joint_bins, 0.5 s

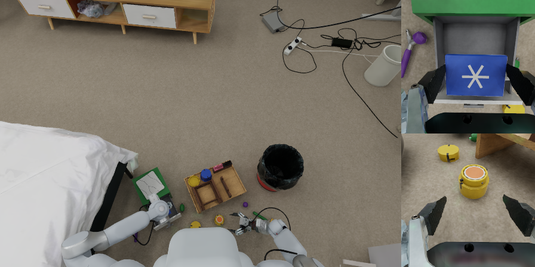R joints -59 51 -7 58 13 33 -45, 292 -162 43, 23 83 -50, 96 -27 0, 85. L joints 25 -39 46 -105 -120 0 -68, 359 236 132, 22 12 -97, 47 -88 0, 86. Camera 46 -5 1562, 50 0 -87, -3 -100 -1

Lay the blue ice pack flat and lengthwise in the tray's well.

128 128 128 128 128 128 128 217 107 121 134 116 132 175 122 115
